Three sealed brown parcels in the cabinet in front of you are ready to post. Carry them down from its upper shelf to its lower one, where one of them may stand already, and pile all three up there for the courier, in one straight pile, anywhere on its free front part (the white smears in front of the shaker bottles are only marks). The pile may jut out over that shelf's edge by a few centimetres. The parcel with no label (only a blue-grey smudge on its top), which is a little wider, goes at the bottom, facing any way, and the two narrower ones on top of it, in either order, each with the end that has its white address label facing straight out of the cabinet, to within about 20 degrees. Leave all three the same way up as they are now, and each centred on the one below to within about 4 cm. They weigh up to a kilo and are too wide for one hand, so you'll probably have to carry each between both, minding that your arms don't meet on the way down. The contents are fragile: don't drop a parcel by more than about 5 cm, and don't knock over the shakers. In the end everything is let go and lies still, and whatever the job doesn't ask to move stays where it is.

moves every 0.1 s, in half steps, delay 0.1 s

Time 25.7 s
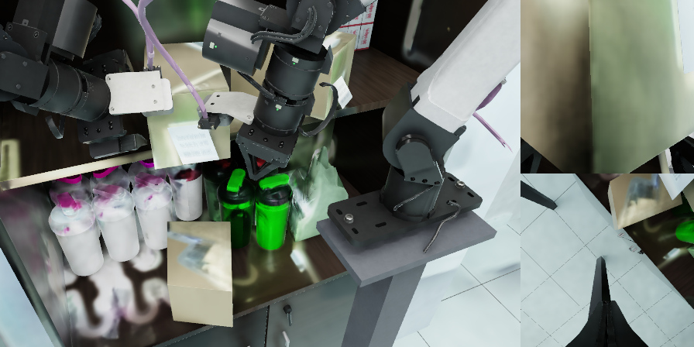C538 R500596358481598508520496598000 L457582386534561572516571432085

R485526444491452473500
R482538440488452474500
R477548438485454475500
R486562442483460476500
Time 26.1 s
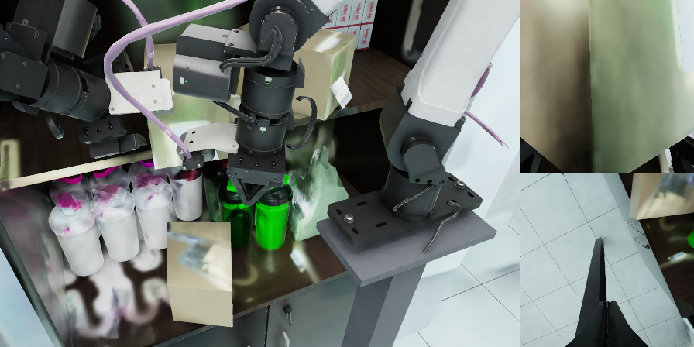C538 R498601351493600501498499600000 L457582386534561572516571432085

R493568446483466476500
R498560454483474481500
R509562458483480481500
R518566462481486480500
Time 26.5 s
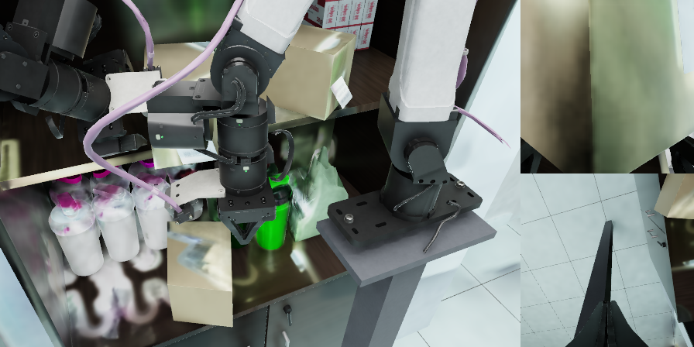C538 R497612344505600493483507598000 L457582386534561572516571432085

R529576463478488476500
R525554472483490481500
R533552474480496481500
R538552476480502481500
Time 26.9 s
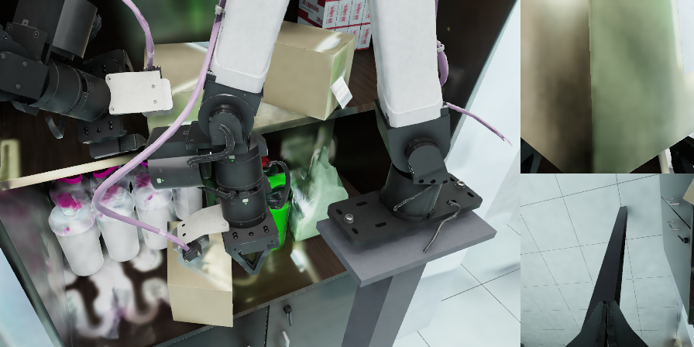C538 R501624340515598485480518596000 L457582386534561572516571432085

R556568476476506475500
R551550482482506478500
R560544482477512478500 L499500502
R569542482475520479500 L500500504497500501500
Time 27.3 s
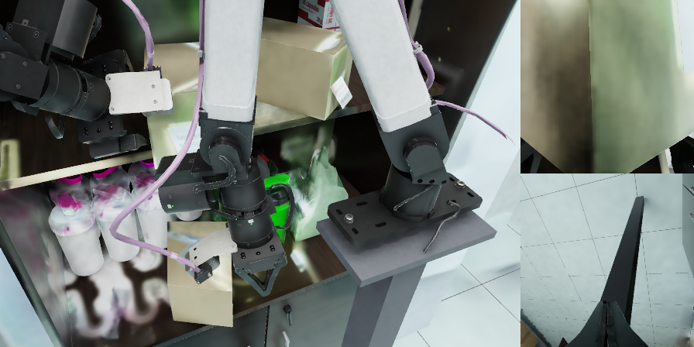C538 R506632339521595477485526595000 L457582386534561572516571432085

R570540483476520477500
R579532479473526478500 L500500504496500500500
R571524477470530483500 L503496508
R570518474469538487500 L503494512496500498500
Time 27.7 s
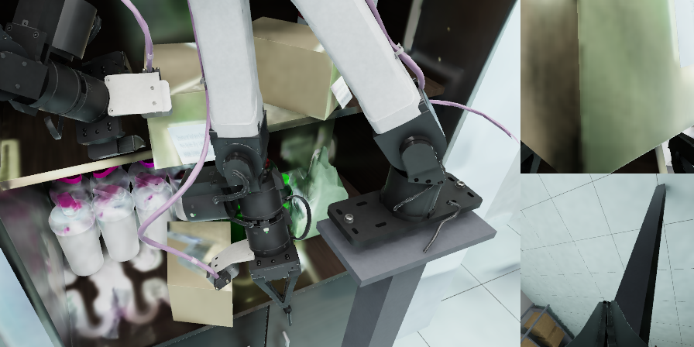C538 R514638338523591464500537593000 L457583386533563571516570430085

R569514472469542487500 L503494512
R553504468468542493500 L501500507494500499500
R533498469470544499500 L498506504493500501500
R511494477474544507500 L500508504491500500500
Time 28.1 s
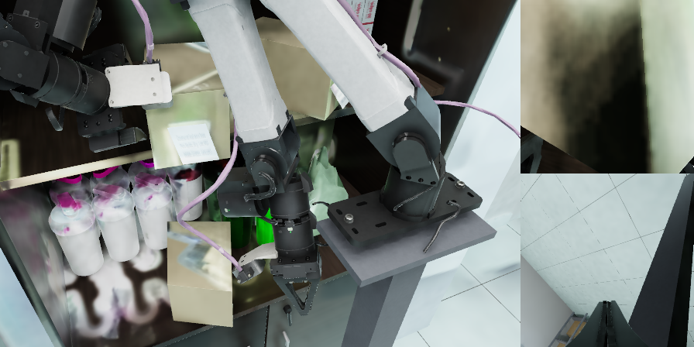C538 R521641337514585449522548585000 L457581388534563570517569430085

R501492480477544511500 L500508504493500501500
R490490488479544516500 L500510504493500501500
R480488495481544517500 L499512502490500502500
R471486504483544521500 L498514504490500502500
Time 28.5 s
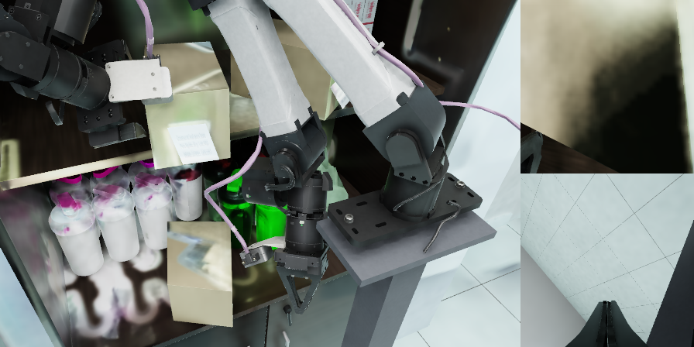C538 R518641339491582444534556576000 L457580389534564569517568429085

R467482508486542524500 L498512504490500502500
R466480515488542525500 L498512504491500500500
R464478520490540526500 L499514502490500502500
R462474528492538530500 L500514504490500502500
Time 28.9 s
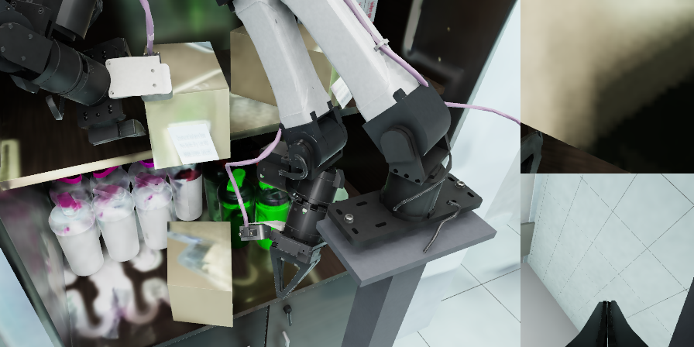C538 R510639346466579449540561568000 L456580390533566568517566427085

R461472534494538530500 L500512504490500502500
R462466542495536533500 L498512504493500501500
R460464545499534535500 L499512502491500500500
R462458550500532536500 L499514502491500500500
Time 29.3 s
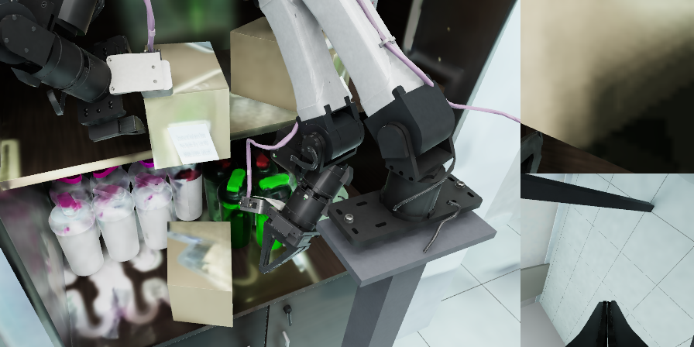C538 R503635356444573461542566562000 L456580391533567566518564426085

R463454553504530538500 L500512504491502500500
R473462532500520527500 L501512503493502501500
R474458536502518528500 L499512502493502501500
R474452541503518530500 L502512501492502503500
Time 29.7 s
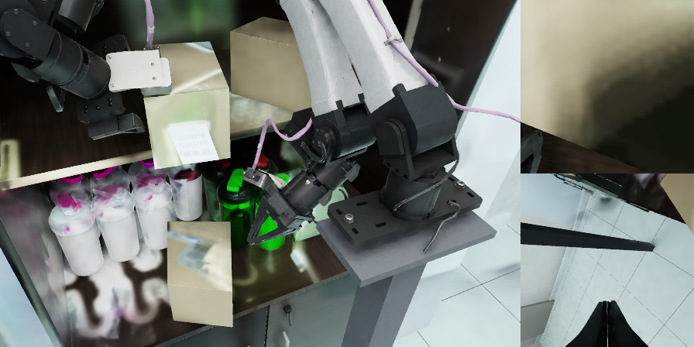C538 R498630366429565474540568562000 L456580392533569565518563424085

R477456533502514528500 L502512501495500502500
R474448541506514529500 L501512503495500502500
R471442541508510533500 L499514502492500503500
R475446537507510530500 L499512502492500503500
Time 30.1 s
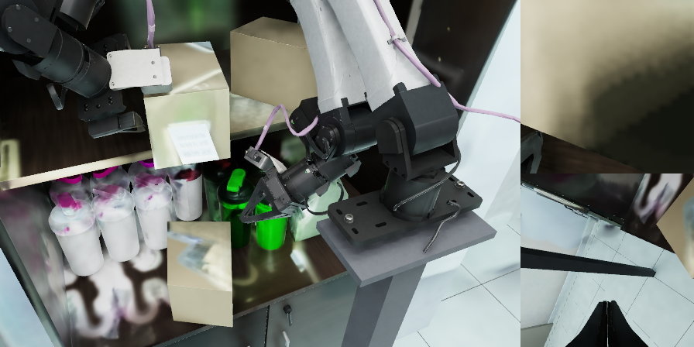C538 R494624374419557485536568564000 L456580392533570564518562423085

R473442542509510531500 L498510504493500501500
R471440541509508531500 L499512502493502501500
R471442541510506529500 L499512502493502501500
R473446542507506526500 L502512501493502501500
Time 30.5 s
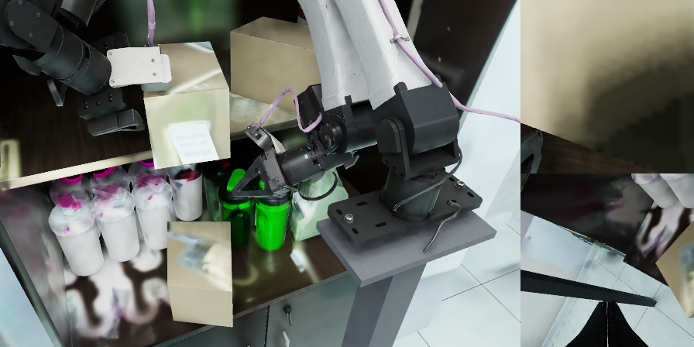C538 R491617383411546495531567567000 L455580393533571563518560422085

R476454540507506523500 L502512501
R481462535504506520500 L502512501
R484470528501504516500 L500512500
R489478517498502513500 L500510500
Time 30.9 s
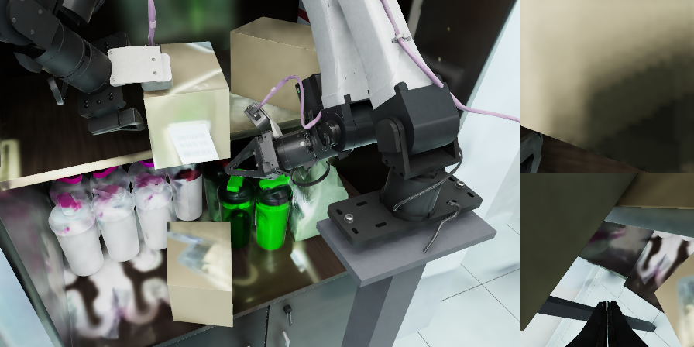C538 R487611390407538501528565571000 L456581393533572561518559421085

R492484512496502509500 L500506500
R494486508496502509500
R494488508496502507500
R493488510496502507500
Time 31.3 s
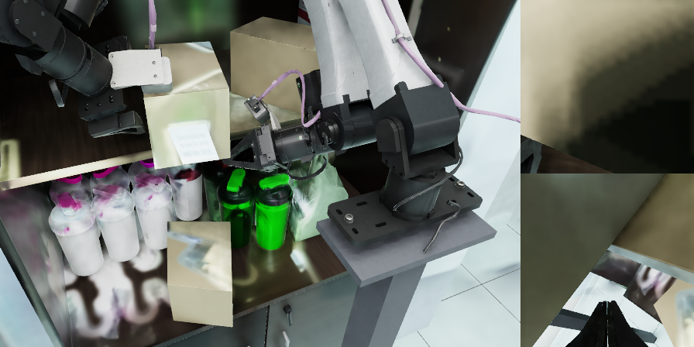C538 R486609393406534504527565571000 L456582393533573560517558420085

R493490510495502506500
R494492508495502506500
R496494503494500504500
R498498499494500504500
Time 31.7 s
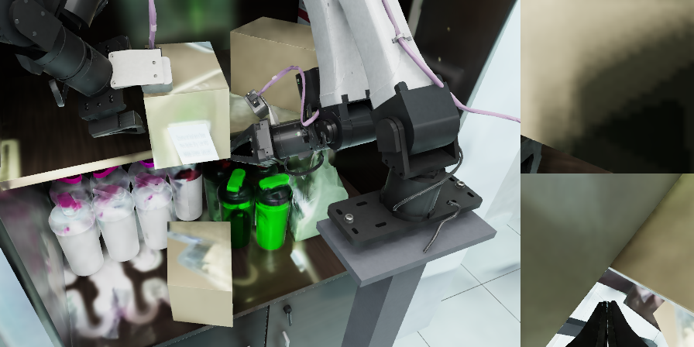C538 R486607395406532505526565571000 L456582393533573560517558420085

R500500496495500502500
R500500496495500502500
R501500494493498501500
R499502493493498501500
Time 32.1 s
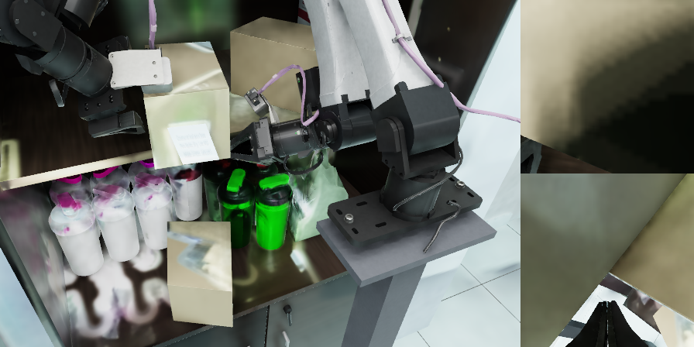C538 R485607395405532505526566571000 L456582393533573560517558420085

R501502494
R500502496
R500504496
R501504498
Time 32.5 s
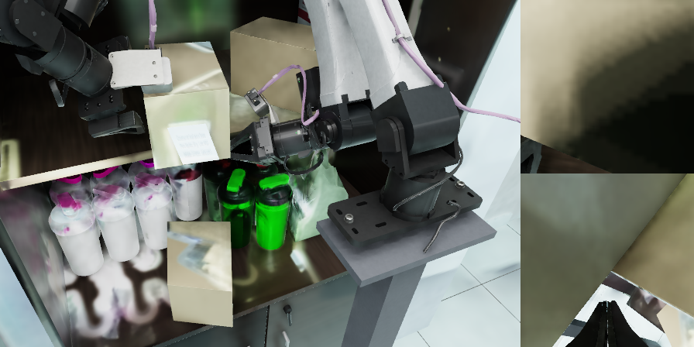C538 R485607394405531504525567570000 L456582393533573560517558420085

hold
hold
hold
hold
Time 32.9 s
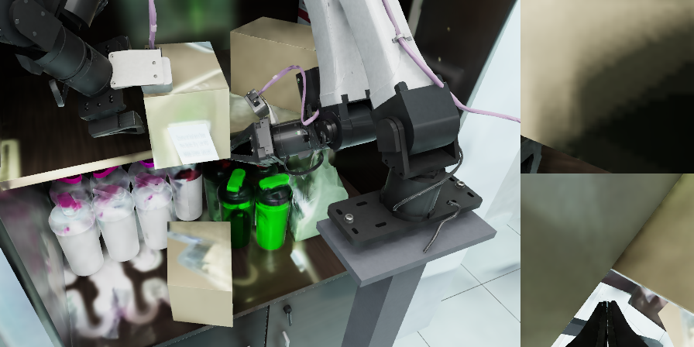C538 R485607394405532504525568569000 L456582393533573560517558420085

hold
R496500503507498499500 L501498503
R490498506514496498500 L502498505
R485496513523494498500 L505498509498500499500
R481494517532492498500 L504500511
R480482519530494499500 L511502505
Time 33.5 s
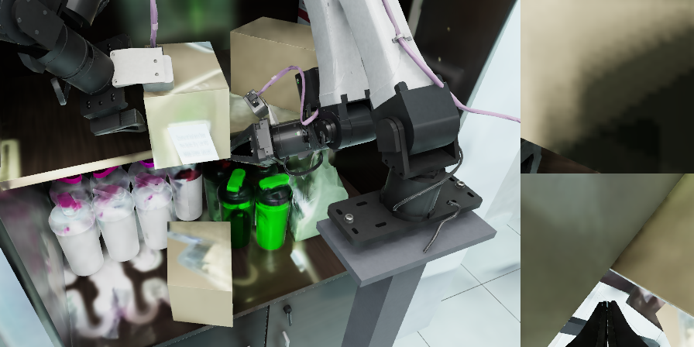C538 R485608395405532503524564573000 L456581395533572561517559421085

R482472518525496499500 L518504500
R482458518526496506500 L530504488495508497500
R479448521531492510500 L540502482494514495500
R479444516534490517500 L548500474495516491500
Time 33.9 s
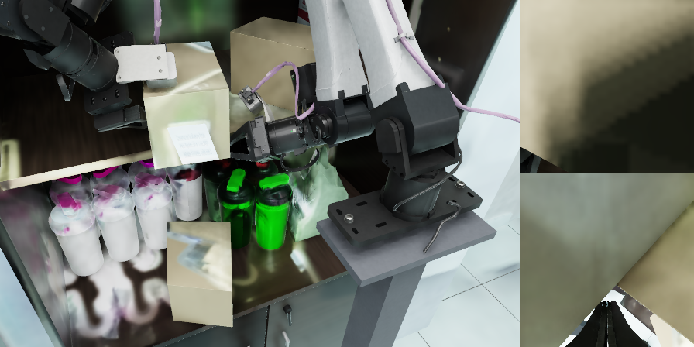C538 R484607395406533502524561575000 L457581396533572561517559421085

R480440513536488518500 L558500468495518491500
R487442505536490518500 L563500462495518488500
R492444498531490518500 L568498455495518488500
R497448492530488517500 L572498453495518488500
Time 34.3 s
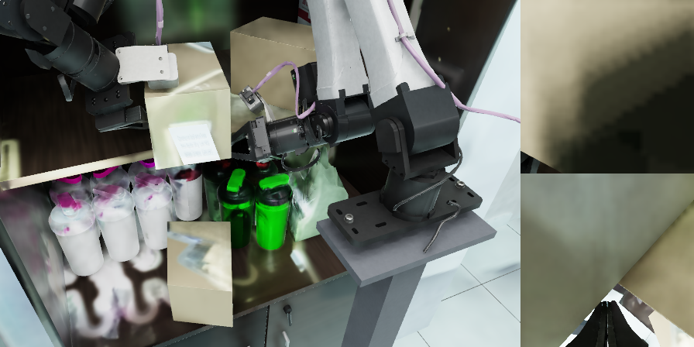C538 R485607394406534503525561575000 L458581395533573560516558420085

R497450488530486517500 L572498448495516488500
R493450492530486517500 L563498453496514489500
R489452495529486518500 L556498458496514489500
R488462501524490514500 L532498471496506494500
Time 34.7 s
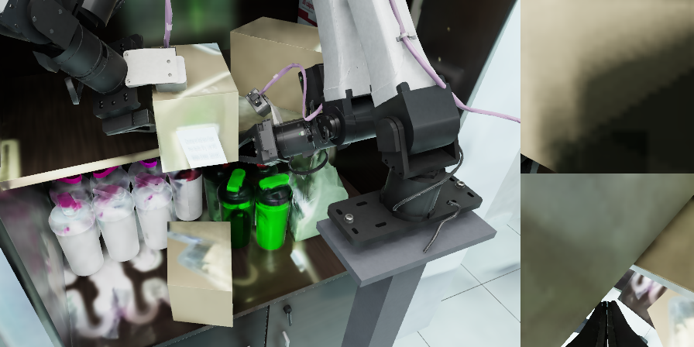C538 R487607393407535505527560575000 L461582394533573560516558420085

R490472502520494510500 L511500481499500497500
R489480504516494508500 L501500485498498499500
R490488506514496507500 L490502488499496502500
R488488516514496507500 L487502496
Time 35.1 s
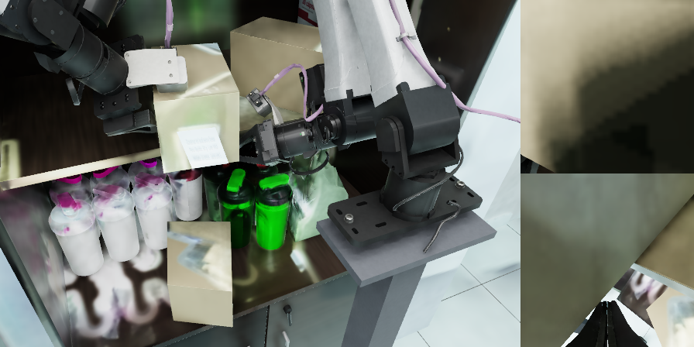C538 R487607393406535505526560576000 L461582394533573560516558420085

R485490522513496506500 L485502504
R488488521512496503500 L488502501
R489488519510496503500 L492502507
R489486517510496503500 L496502509
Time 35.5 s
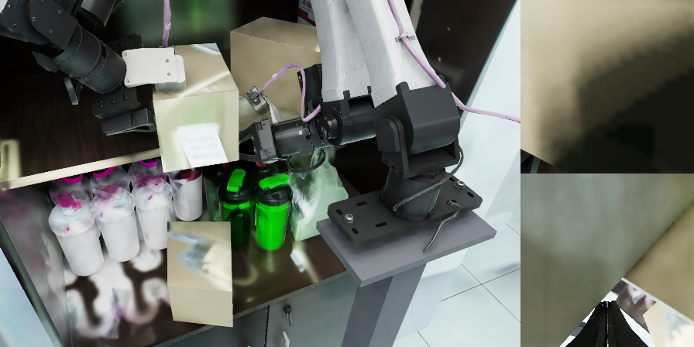C538 R486607396406534505525558577000 L460581395533573560517558420085

R489486517507496504500 L499500511498500499500
R489482513509496504500 L504502506
R491478509509496504500 L509502500498504499500
R490474511511496505500 L516502494
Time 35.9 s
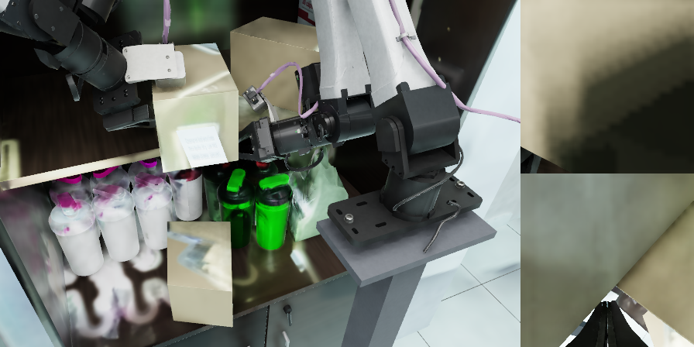C538 R486608396406534504525560576000 L460581397533572561517559421085

R490474511513496506500 L516500494
R490474511513496504500 L515500496
R490474511515496505500 L512500497
R492474512514496507500 L512500497
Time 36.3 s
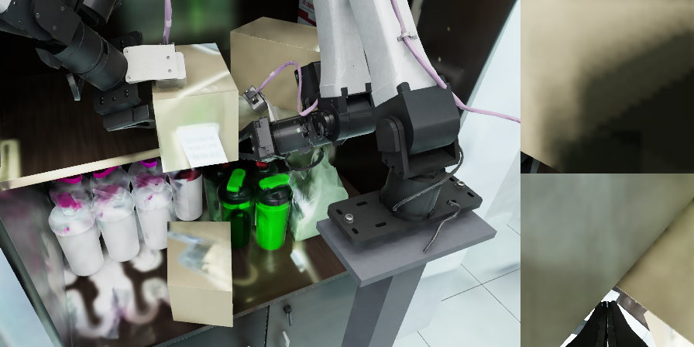C538 R486608396406535503525560576000 L460581397532573560517558421085

R490474511516496508500 L512500497
R490474511516496508500 L512500497
R490474511514496507500 L511500496
R490476511514496507500 L511500496
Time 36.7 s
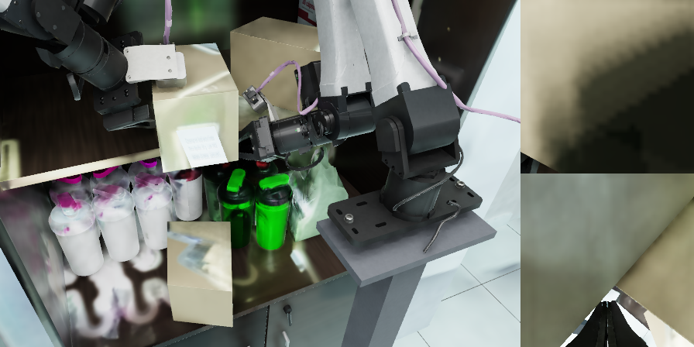C538 R486608396406535503525560576000 L460581397532573560517558420085

R492476512514496507500 L511500496
R492476512514498507500 L511500496
R492476512514498507500 L511500496
R492478512514498507500 L511500496
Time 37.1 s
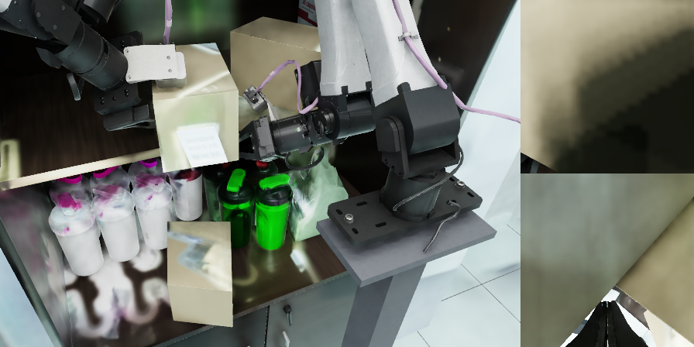C538 R486607396406535504526560576000 L460581397532573560517558420085

R492478512514498507500 L511500496
R493480510513498506500 L511500496
R491480509513498506500 L508500497
R491480509513498506500 L508500497
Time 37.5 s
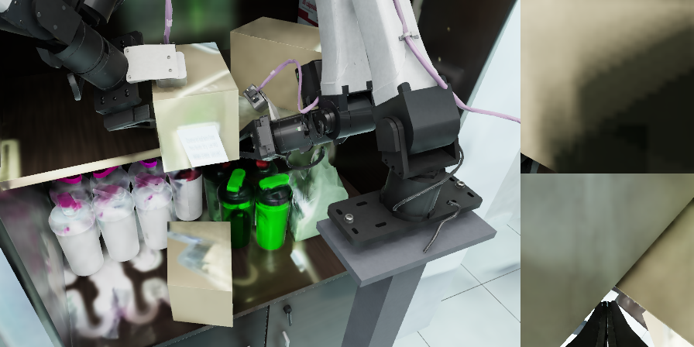C538 R486607397406535504526559576000 L460581397532573560518558421085

R491482509510496507500 L508500497
R491482509510496507500 L508500497
R491482509510496507500 L508500497
R491482509510496507500 L508500497
R491482509510496507500 L508500497
R491482509510496507500 L508500497
R491482509510496507500 L506500496
R491482509510496507500 L506500496
R493484505504500506500 L506502496
R496486505500502504500 L506502496498502499500
R496486503493506505500 L509502495498500499500
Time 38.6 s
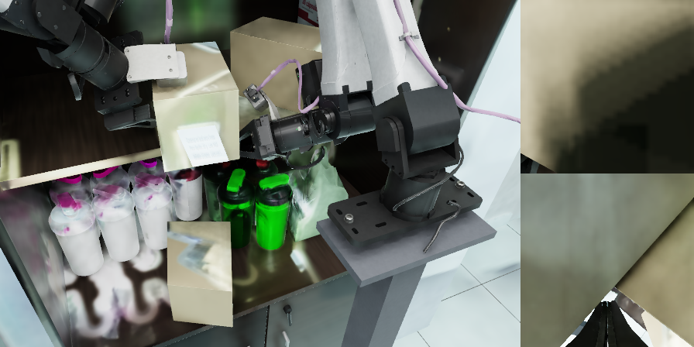C538 R486607397407535505526559577000 L460581397532573561518558421085

R500488500484510506500 L512504495
R492474498493504510500 L524504487495506496500
R484460497502494514500 L537506478493512492500
R485462486504490515500 L541508471493516492500
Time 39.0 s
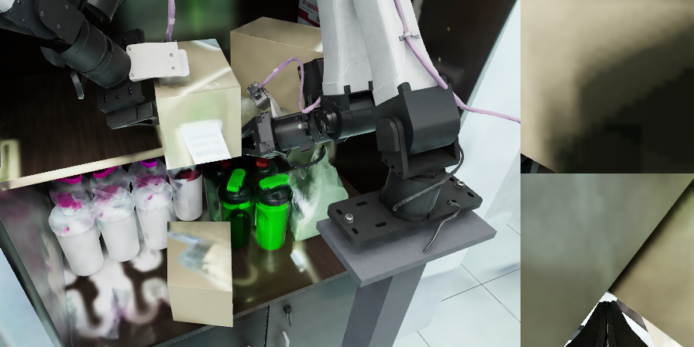C538 R487606399407535509530562573000 L460580398531572562519559422085

R486464478506488516500 L546508465491520491500
R492470467502488514500 L550512457490522493500
R492472461502486514500 L550512453490524493500
R492472461502486514500 L547510454490524493500
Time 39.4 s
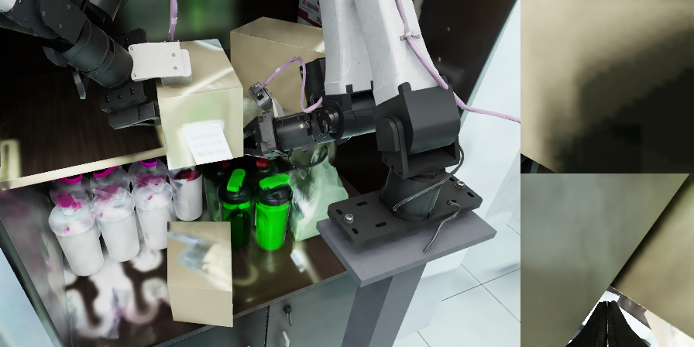C538 R489607396407537509532565569000 L462581396532573561518559421085

R491472460504486515500 L544508455491524491500
R487472472506486514500 L534504467495518493500
R485472481510488516500 L523498480499514493500
R486484489507492512500 L513494491501510494500
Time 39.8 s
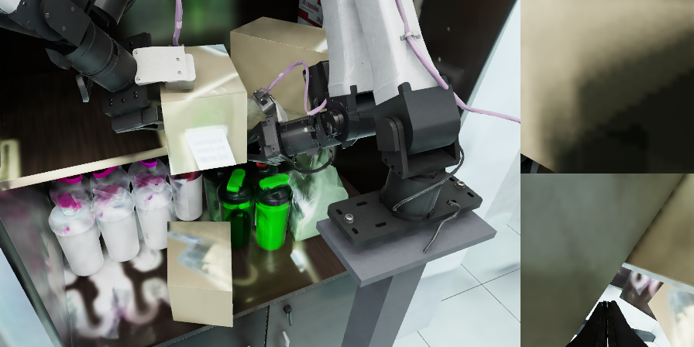C538 R490607395408538509534566567000 L463581395532573560517558420085

R492496489503496508500 L507490499504506495500
R491498496504496506500 L507488499505506494500
R490502502500496504500 L509488500505506494500
R488502510500496504500 L511488501505506494500
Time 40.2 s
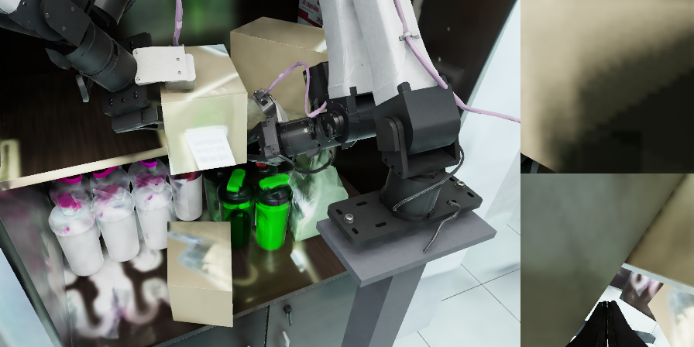C538 R489607395408537509533566568000 L463581396532573560517558420085

R489502514498496504500 L512488497504508493500
R492502507496496503500 L514490494502510492500
R494504499493494501500 L516494490500510491500
R491498491494492504500 L513498486497510492500
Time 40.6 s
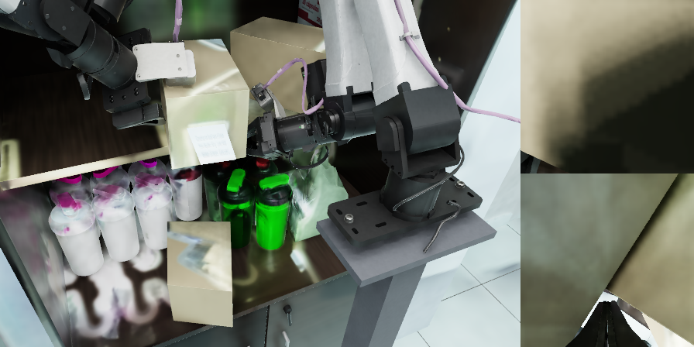C538 R488607399407536511533564570000 L463580397532571563518561423085

R488492488495490506500 L511502483496510494500
R487488485498488508500 L502506481493508496500
R486482484500486509500 L497510479492506498500
R486482484500486509500 L487514480491504500500
R486484484498486508500 L476518481489502504500
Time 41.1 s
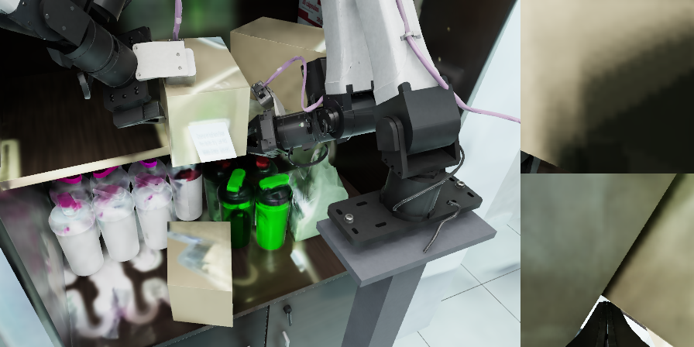C538 R488606400407535511533563570000 L463580397532571563518561423085

R486486482498486508500 L477516489489502504500
R486486484498486508500 L475516497489502504500
R486488484498486508500 L479516497492502503500
R486488482498488508500 L487512498494502504500
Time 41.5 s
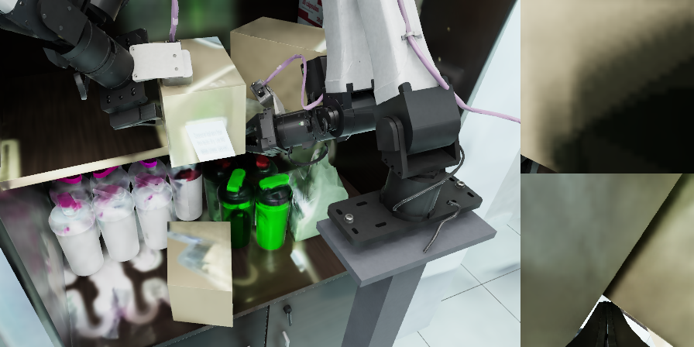C538 R488605400407535511532563571000 L461581397532572562518559421085

R486490484498488508500 L494508499495502502500
R487492485498488508500 L500506500496504500500
R487492485496490507500 L505504498496506500500
R488492483496490507500 L512502497496508498500
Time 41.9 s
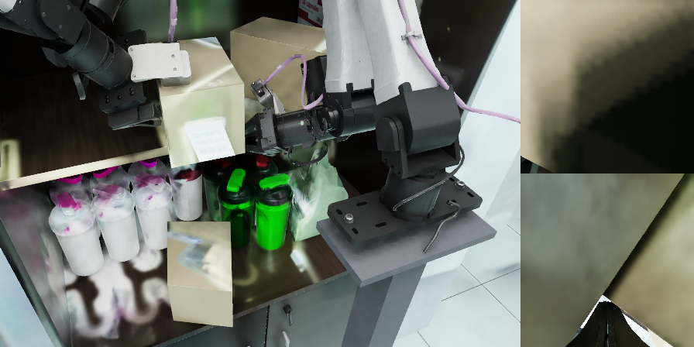C538 R488605400407535511532563571000 L461581397532572561518559421085

R490494484496490507500 L517502497497510496500
R490494484496490507500 L515502496497510496500
R488494483496490507500 L513504495497508496500
R488494483496490507500 L512506493496508498500
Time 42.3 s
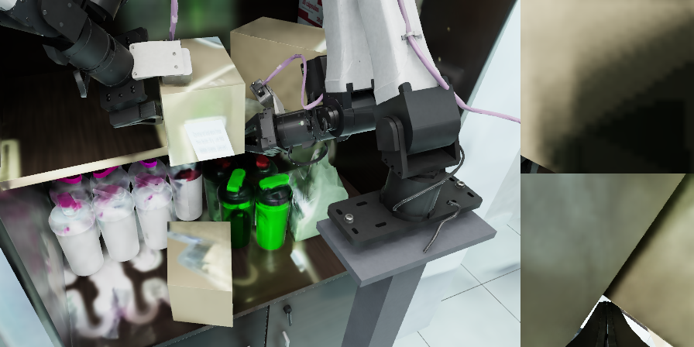C538 R488605400407535511532563571000 L462580398533572561518559421085

R490494484496490507500 L512506493496508498500
R490494484496490507500 L512506493496508498500
R490494484496490507500 L512506495496508498500
R488494483496490507500 L512506493496508498500
R488494483496490507500 L512506495496508498500
R490494484496490507500 L512506493496508498500
R490494484496490507500 L511506492496508498500
R488494483496490507500 L511506492496508498500
R490494484496490507500 L511506492496508498500
R490494484496490507500 L511506492496508498500
R488494483496490507500 L511506492496508498500
R481496480496490505500 L503510488495508496500
R476498477496490503500 L494514484495506493500
R472502475495492502500 L491520482495506493500
R472506475496492503500 L491524482495506493500
R478506481496494503500 L493518483495504496500
R486504487498494504500 L495510488496502498500
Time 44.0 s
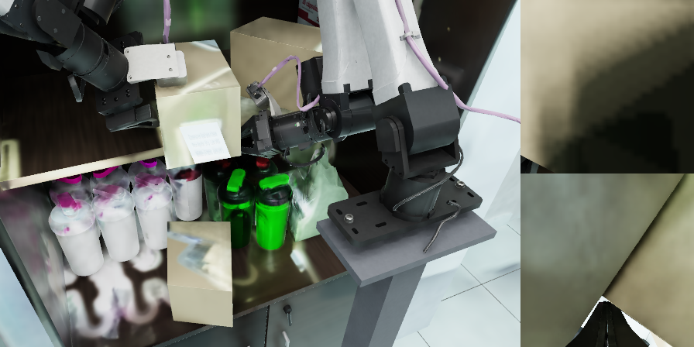C538 R487607399408538511534563569000 L460582397534572560519558421085

R498506490499496502500 L492508489498500499500
R508510493497498501500 L486506491500498500500
R516526477491498496500 L485508490
R526540461482498491500 L482508491
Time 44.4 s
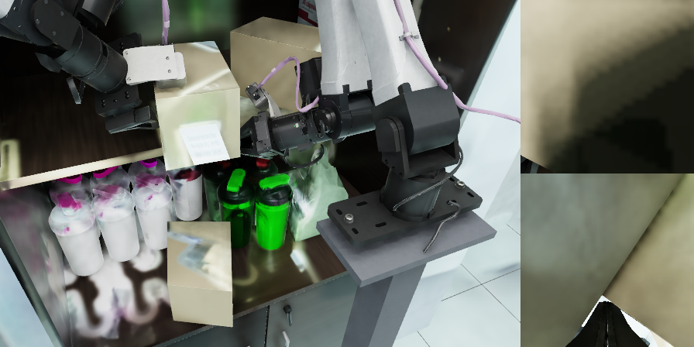C538 R487607399408537511534563570000 L460582397535571561520558421085

R531562437482494478500 L480508490
R535582415481492466500 L480508490
R536586408476492462500 L480508490
R544604397469492454500 L478506491496496503500
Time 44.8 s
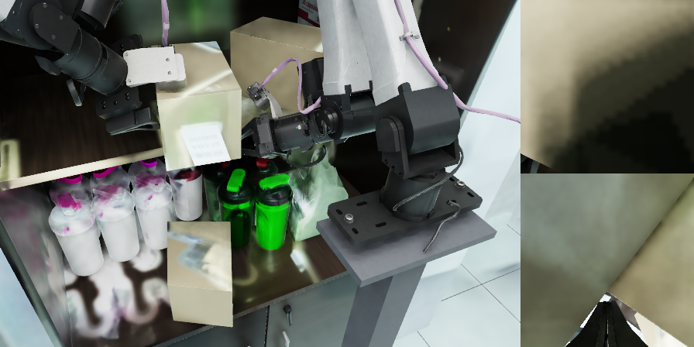C538 R487608398409539512534555576000 L461582397536571561519558421085

R555620387461494443500 L478506491496496503500
R554614397458498449500 L477504493496494503500
R556604412456502454500 L478504496496494503500
R558598422457506455500 L476500499498492504500
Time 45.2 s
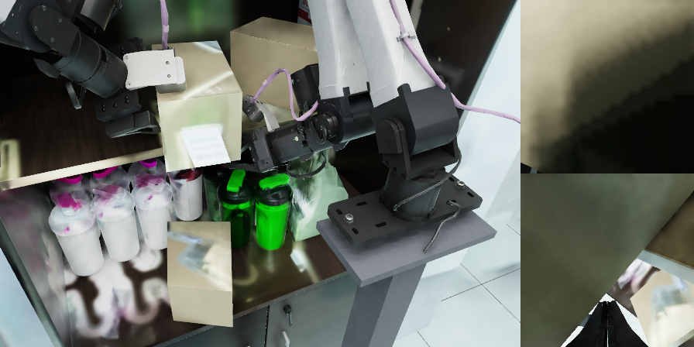C538 R487612391412547507533550580000 L461583395538571559518557420085

R573614409454506444500 L476498504500492504500
R572610412454508444500 L476496504500492504500
R573604420454510449500 L480496504500492504500
R585614408452510439500 L484498506500494504500
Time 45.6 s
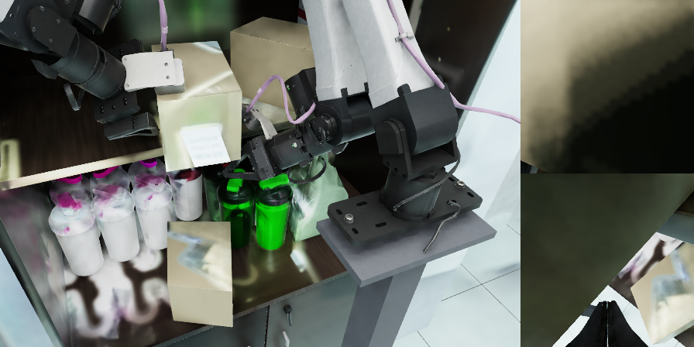C538 R488615388415552504533549581000 L460583395537572559518557420085

R582608413455510442500 L487500505501494503500
R581602415456512445500 L491500505
R575594419456510449500 L494500504
R577594415456510449500 L496498503
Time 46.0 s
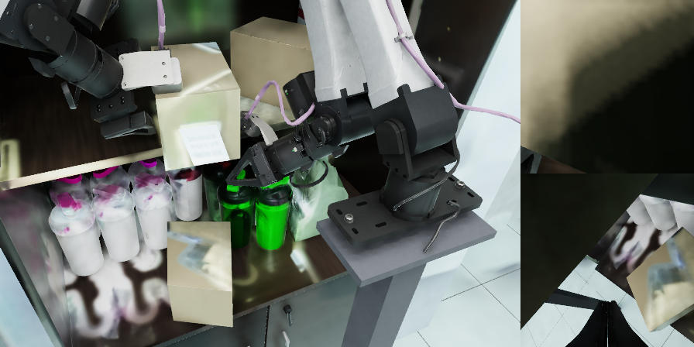C538 R489618387418557504537548580000 L459583395535572560519557420085

R590610397455504438500
R587608398455504438500
R587602400455504442500
R582592409457506448500 L504500502
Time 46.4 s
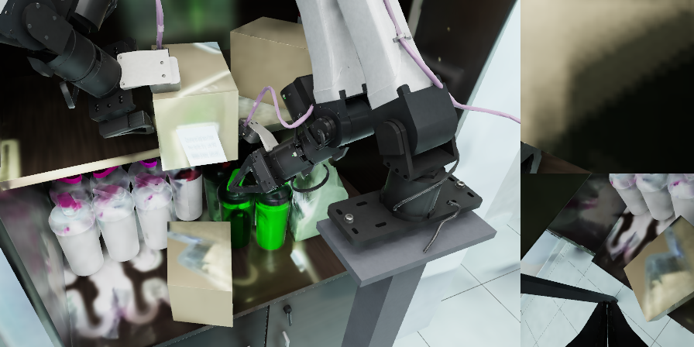C538 R490621385421561503539546580000 L458583395534572560520557420085

R580586412457506450500 L504500500
R594600394457502437500 L504500500
R593598396456502439500 L504500502
R587586404458502444500 L504500502
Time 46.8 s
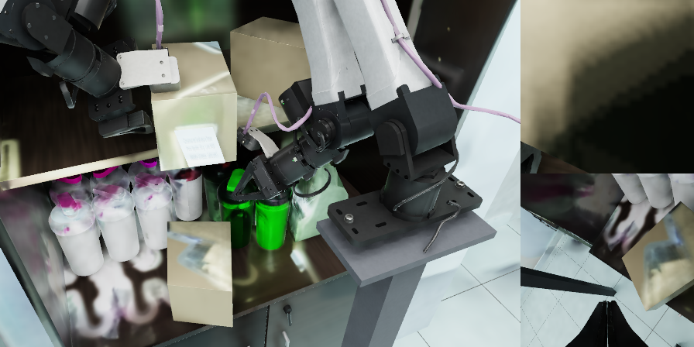C538 R493625381426568499541546579000 L458583395534572560520557420085

R577570424465504454500 L504502502
R587576413466498446500 L504502500
R598586399467490435500
R595582402466492437500
